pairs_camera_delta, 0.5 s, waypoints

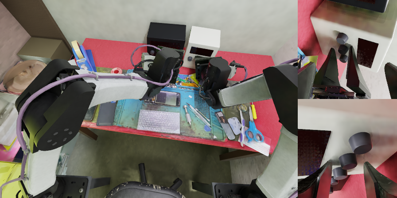R 228 -174 641, 18 -73 66, 27 68 68, 39. L 126 -158 587, 33 -59 74, 10 -76 -65, 86. Camera 554, -1 -48 -88

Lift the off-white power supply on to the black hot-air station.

R: position x=+0 y=+0 z=+0 grip=-1 | L: position x=+0 y=-8 z=-10 rotation rx=+1.3 ry=+0.6 rz=-0.9 grip=+1
